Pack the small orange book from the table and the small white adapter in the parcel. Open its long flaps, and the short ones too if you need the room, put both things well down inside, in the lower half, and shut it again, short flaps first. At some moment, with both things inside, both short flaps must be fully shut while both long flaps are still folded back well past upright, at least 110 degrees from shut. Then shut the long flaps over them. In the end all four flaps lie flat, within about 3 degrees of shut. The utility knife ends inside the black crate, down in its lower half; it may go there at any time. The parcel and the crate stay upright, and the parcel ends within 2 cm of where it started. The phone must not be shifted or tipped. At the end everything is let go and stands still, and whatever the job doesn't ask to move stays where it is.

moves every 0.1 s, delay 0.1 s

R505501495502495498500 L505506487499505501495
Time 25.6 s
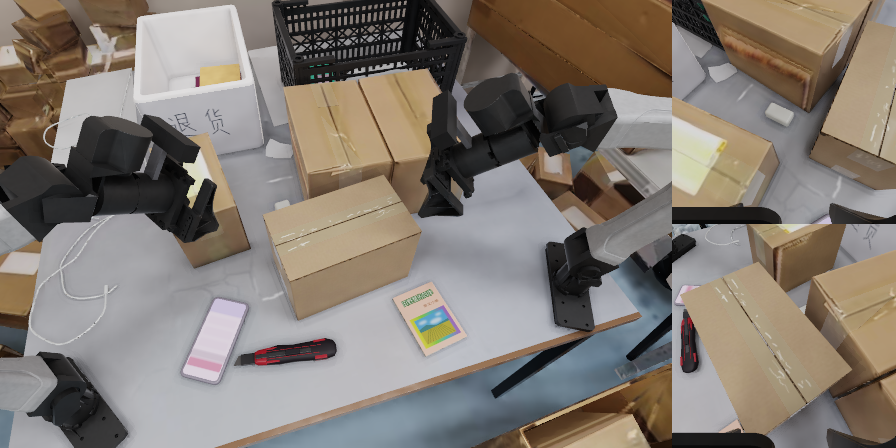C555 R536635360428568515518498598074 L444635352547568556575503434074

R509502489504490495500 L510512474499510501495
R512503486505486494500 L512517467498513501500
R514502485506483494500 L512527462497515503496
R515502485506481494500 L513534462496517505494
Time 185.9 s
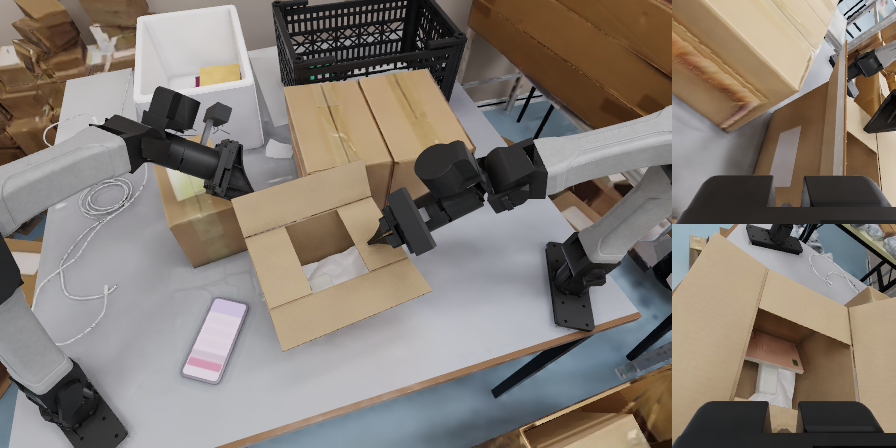C555 R514647343420559489456454577000 L465644365583555507547437439000

R503509498498500496500 L516476492
R503509498499500497500 L517478491
R503509499499499497500 L517480491
R503509499499499497500 L518483490
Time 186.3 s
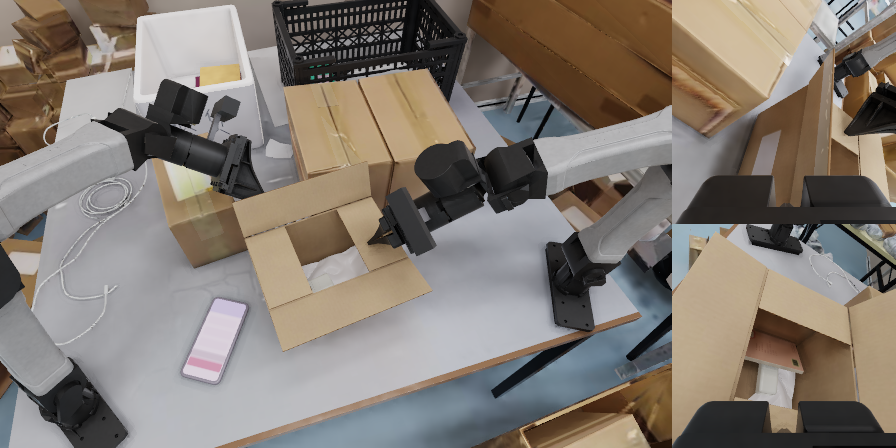C555 R514647343420559489456454577000 L471638361584554505545436438000

R503509498498500497500 L518484490501497501500
R503509498498500496500 L519487489501497501500
R503510498498500496500 L521489489502497501500
R503509498499499497500 L522492489502497500500
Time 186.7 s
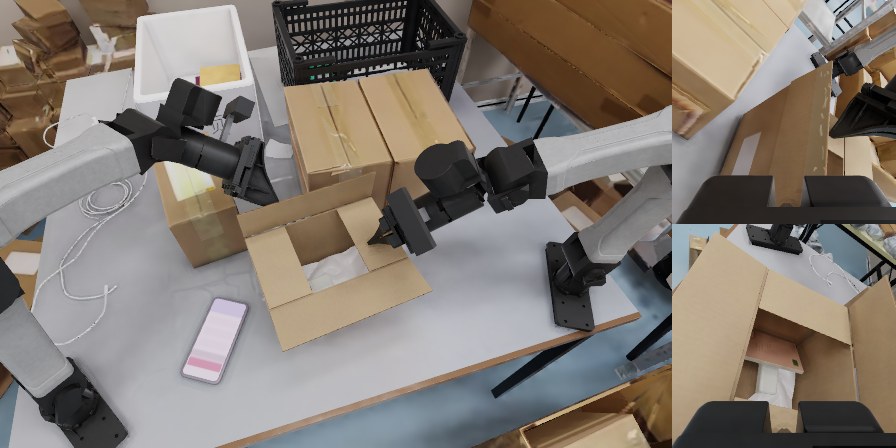C555 R514647343420559489456454577000 L478636356583555504545436438000

R503509499499499497500 L523494489502497500500
R503509498499500496500 L521500489501496501500
R503509498498500496500 L519506488501496502500
R503509498498500497500 L516514488500496502500
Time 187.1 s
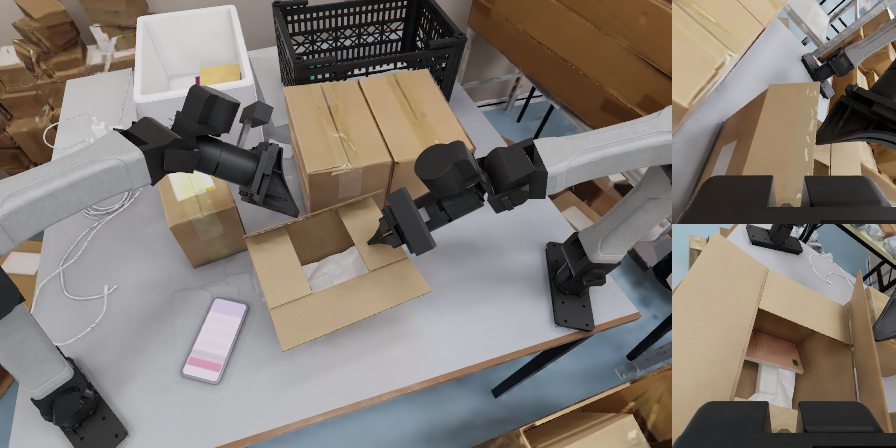C555 R514647343420559489456454577000 L487634351585553505543436436000

R503509498498500497500 L512522488499496503500
R503509498499499497500 L505522493498496504500
R503509498499499496500 L502523495498496504500
R503509498499500496500 L501523497499496504500
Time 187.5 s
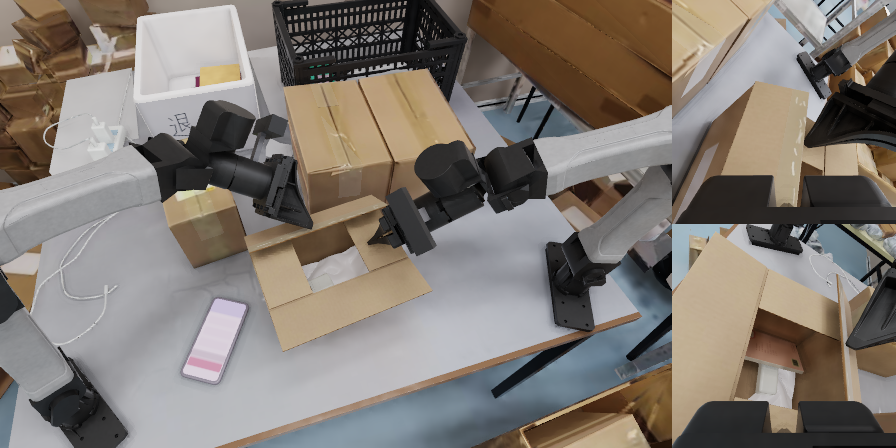C555 R514647343420559489456454577000 L491637348585552505543436436000

R503509498498500497500 L500524496499497504500
R503509498498500497500 L498523497499497504500
R503509498498500496500 L497521499499497504500
R503509498499499496500 L496520499499497504500
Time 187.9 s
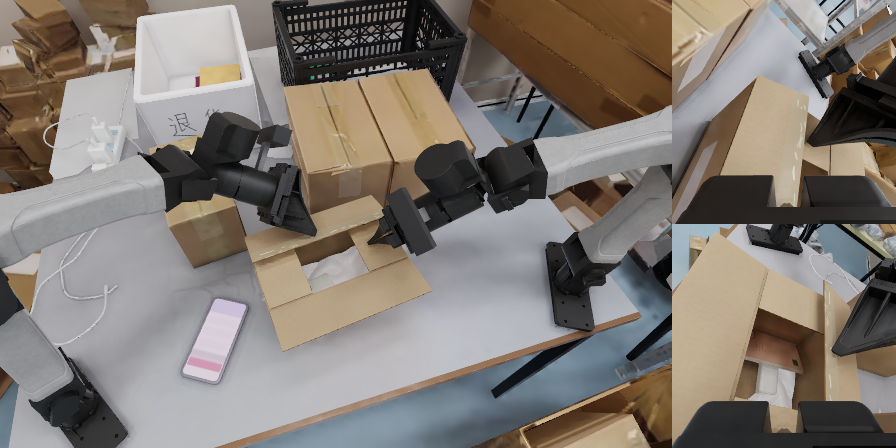C555 R514647343420559489456454577000 L492641346585552506544436437000

R503509499499499497500 L497520500500497503500
R503509498499500497500 L496521500500497503500
R503509498498500497500 L496521499499497504500
R503509498498500496500 L495517499499498504500
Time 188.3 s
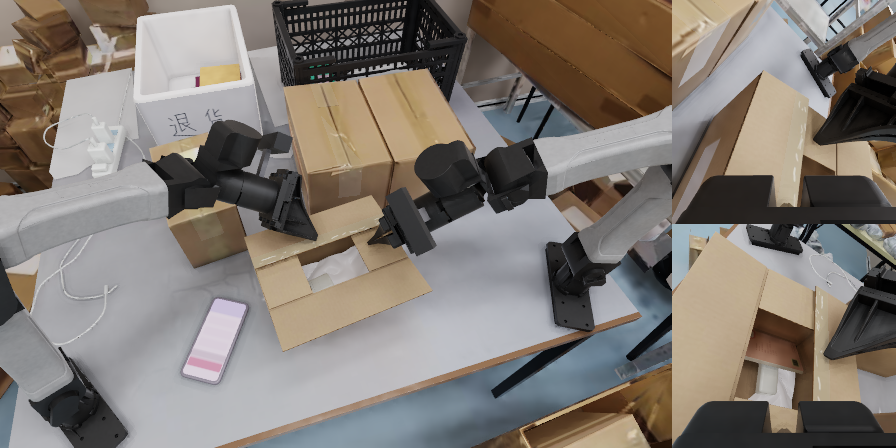C555 R514647343420559489456454577000 L492644346585552506544436437000

R503509498498500496500 L496513500500498504500
R503509498499499497500 L496512500500498503500
R503509498499499497500 L497512500500498503500
R503509498499499497500 L496512500500498504500
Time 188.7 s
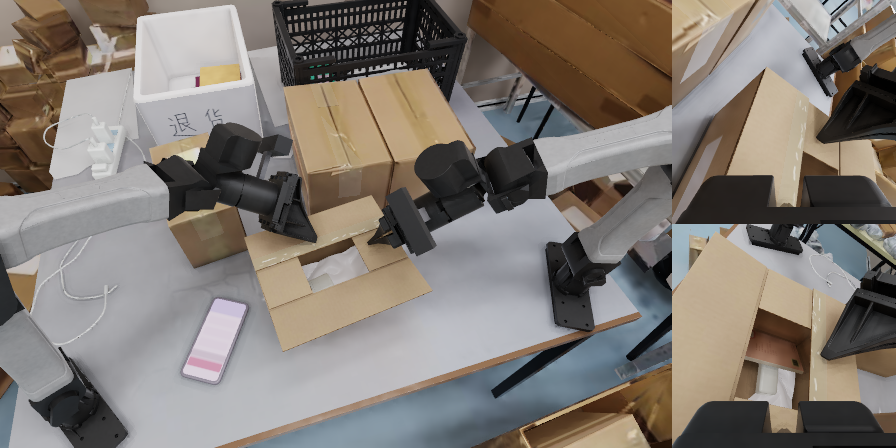C555 R514647343420559489456454577000 L492645346585552506544436437000

R503509498498500496500 L496512500500498504500
R503509498498500496500 L496511500500498504500
R503509498498500497500 L496511500500498503500
R503509498499500497500 L497510500499499503500
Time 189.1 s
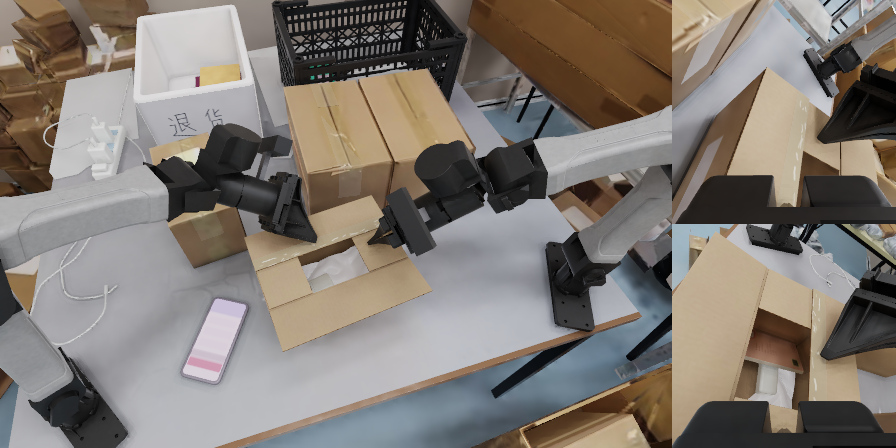C555 R514647343420559489456454577000 L492645346585552507545436437000

R503509499499499497500 L497510500498499503500
R503509498499499497500 L497510500498500503500
R503509498498500496500 L498509500498500503500
R503509498498500496500 L498509500498500503500
R503509498498500497500 L498508500
R503509498499499497500 L499508501
R503509499499499497500 L499507500
R503509499499500496500 L499507500
R503509498498500496500 L499507500
R503509498498500497500 L499507500
R503509498498500497500 L499507501
R503509499499500496500 L499507501
R503509499499499496500 L499507501
R503509498499499497500 L499507500
R503509498498500497500 L499507500
R503499498498500496500 L499507500
R503489498498500496500 L499507500
R502477498498500497500 L499507500
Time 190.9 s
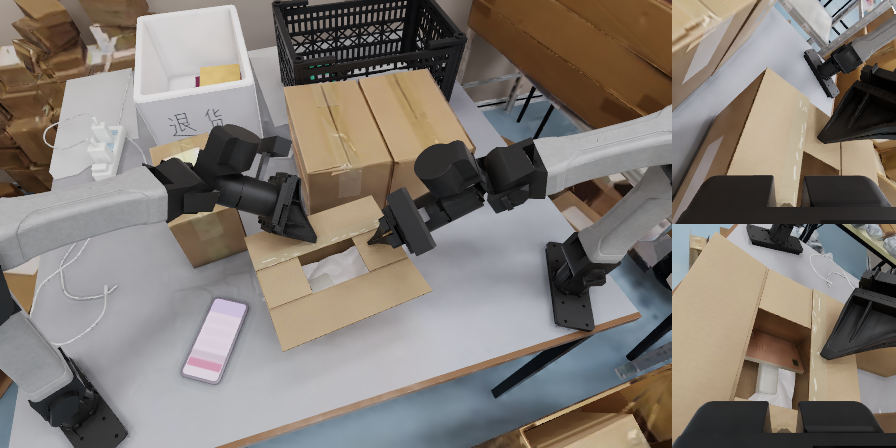C555 R514647343421560489455455577000 L492645346585552508545437437000

R502467499 L499507500
R499458499498500503500 L499507500
R494448500498500506500 L499507500
R493445486495498509500 L499507500
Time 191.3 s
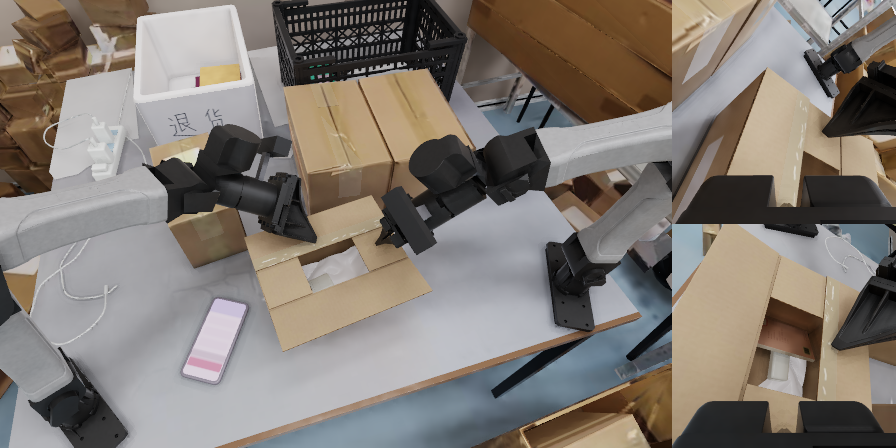C555 R517646343428568488450460577000 L492645346585552508545437437000

R494447472492497510500 L499507501
R499454462489496508500 L499507501
R498459459493499510500 L499507500
R493461459497503514500 L499507500
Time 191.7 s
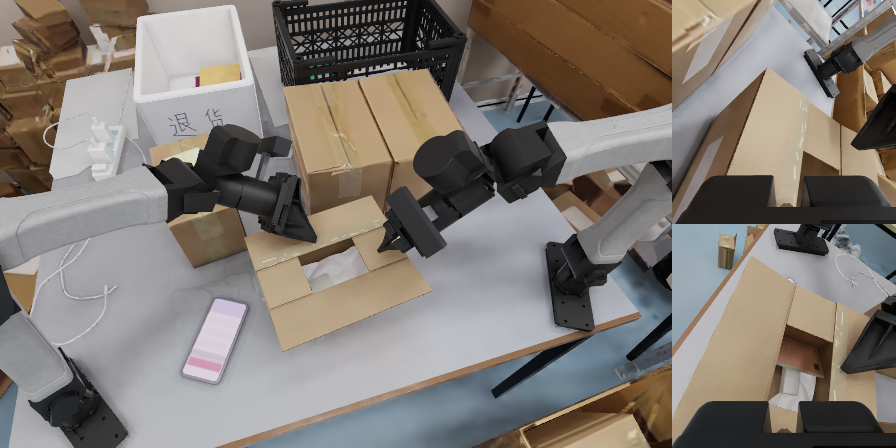C555 R517640333429568481445464575000 L492645346585552508545437437000

R491463463500506517500 L499507500
R494469469503511516500 L499507500
R500478475504515514500 L499507501
R503483477505516514500 L499507501
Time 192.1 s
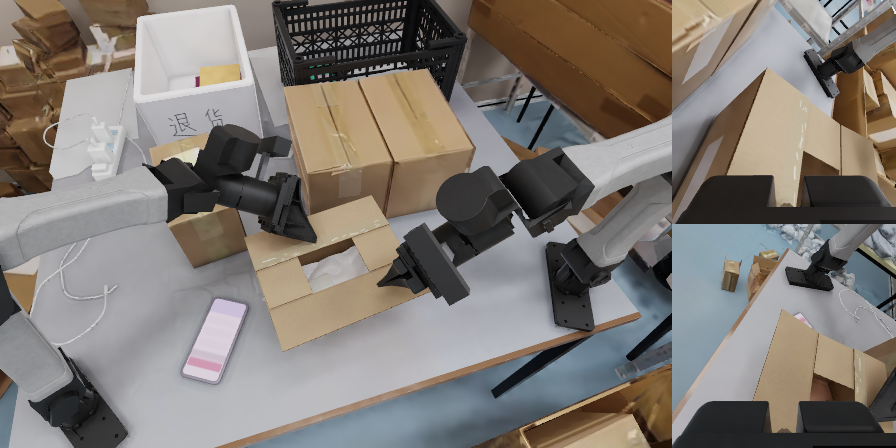C555 R516636315422559479447457573000 L492645346585552508545437437000

R505488479504518513500 L499507500
R508492481503519512500 L499507500
R509494483502520512500 L499507500
R510503491503522511500 L499507500
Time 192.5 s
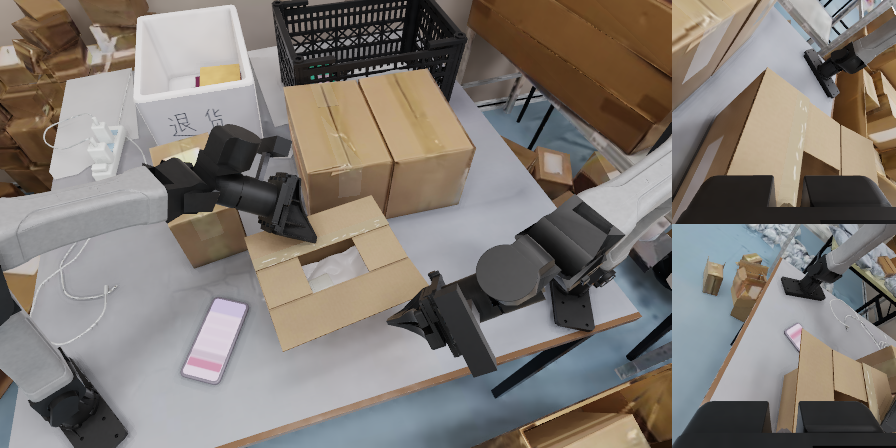C555 R519638302416553488457447573000 L492645346585552508545437437000

R510511499503524511500 L499507500
R508512507503523509500 L499507501
R503513519503522507500 L499507501
R498511528502521506500 L499507500
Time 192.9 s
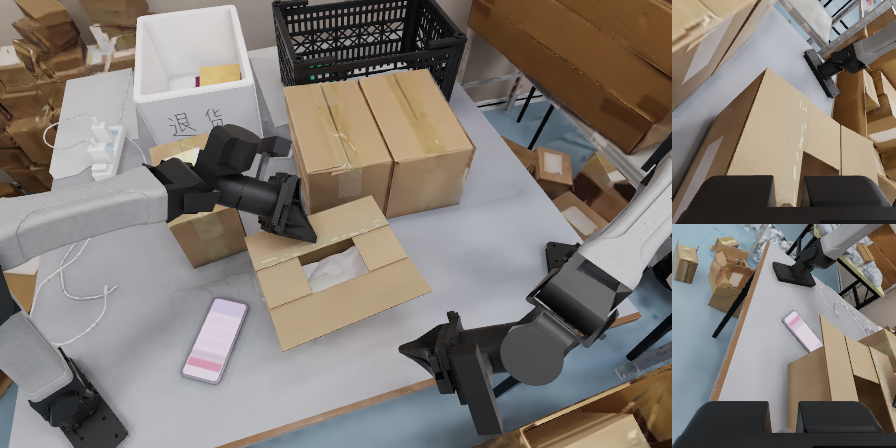C555 R523648296413549505470440574000 L492645346585552508545437437000

R496510530501519505500 L499507500
R495503524500515505500 L499507500
R494492517498511506500 L499507500
R493483511496508507500 L499507500
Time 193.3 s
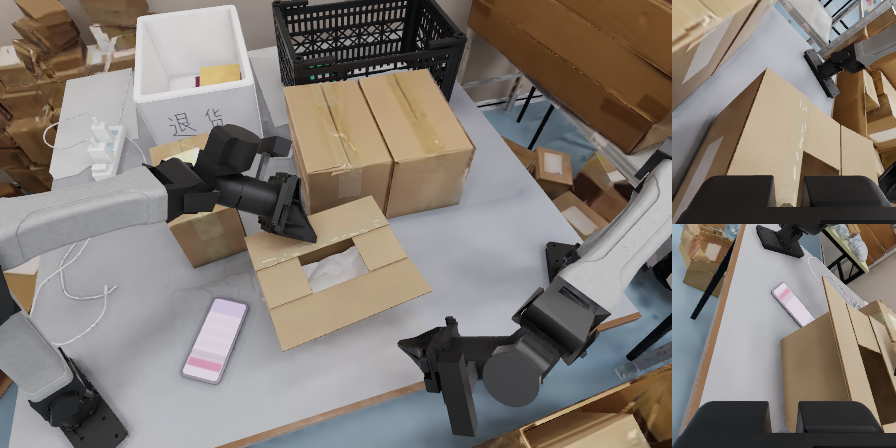C555 R524657302415549519478435573000 L492645346585552508545437437000

R489481516495507507500 L499507501
R487483522496506507500 L499507501
R486484525496505506500 L499507500
R490483519497504505500 L499507500
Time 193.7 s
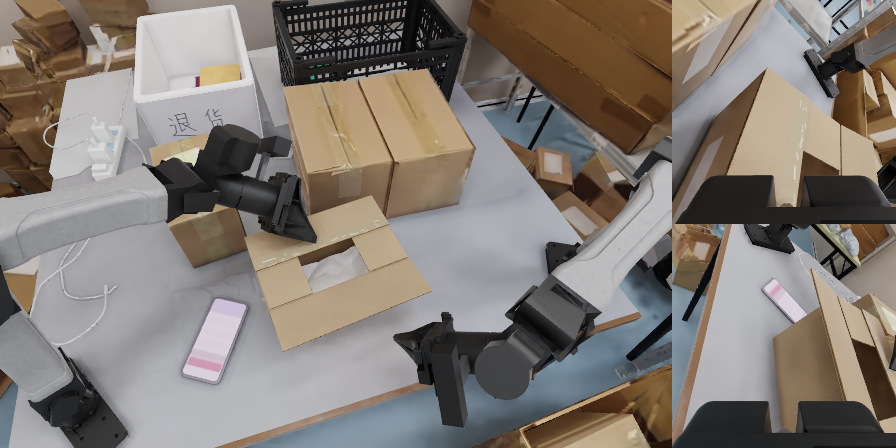C555 R522658306415548522483435574000 L492645346585552508545437437000

R491480514496502505500 L499507500
R490478511496501506500 L499507500
R490478513496501506500 L499507500
R490477513496501506500 L499507500
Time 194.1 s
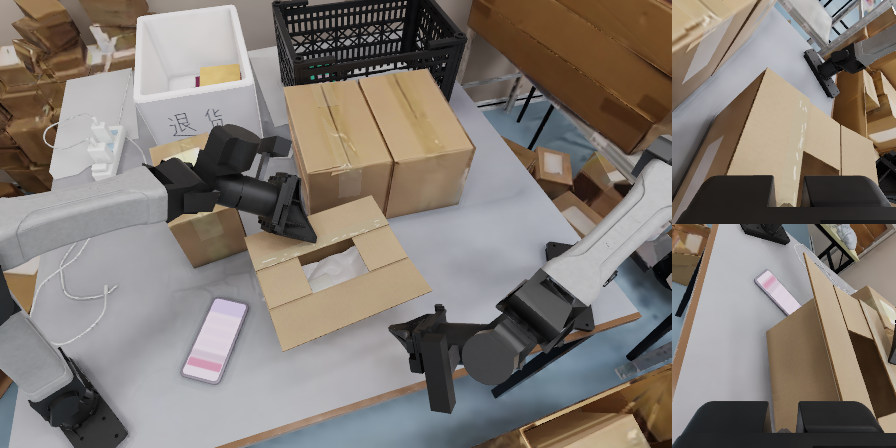C555 R521659310416548524484435574000 L492645346585552508545437437000

R491476512496501506500 L499507501
R491475512496501506500 L499507501
R491474511495501506500 L499507500
R492472508495501507500 L499507500
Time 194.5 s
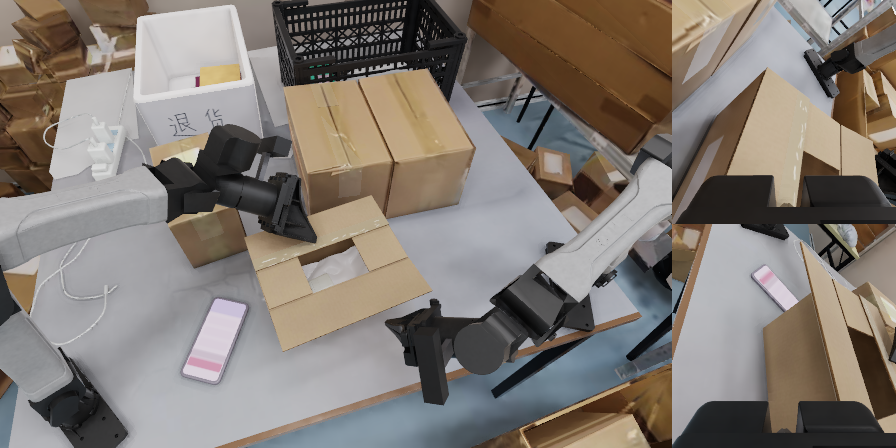C555 R520661312416549525483434573000 L492645346585552508545437437000

R493472506495501507500 L499507500
R494471504495500507500 L499507501
R494471504495501507500 L499507501
R494471504495501507500 L499507500
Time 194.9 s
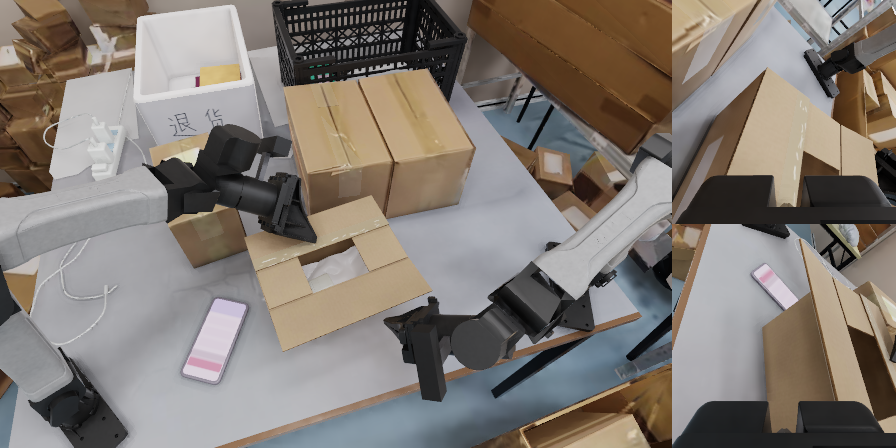C555 R520661313416549524482435573000 L492645346585552508545437437000

R493471505495501508500 L499507500
R494475504496501507500 L499507500
R496483502498501504500 L499507500
R497493500 L499507500
